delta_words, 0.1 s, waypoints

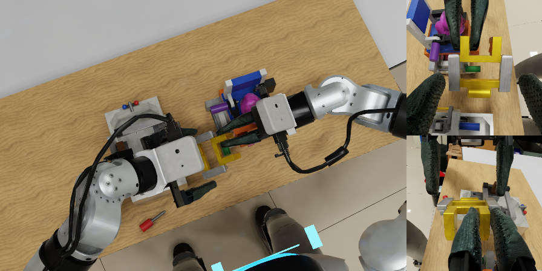R 34 749 200, -91 31 -28, -34 -17 93, 9. L -7 753 165, 67 65 36, 33 17 -93, 73. Camera 951, 0 97 26, 100 0 0

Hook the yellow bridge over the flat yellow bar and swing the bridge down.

R right 0 tipaway 0 close 9 L right 8 down 9 away 5 tipleft 1 open 1
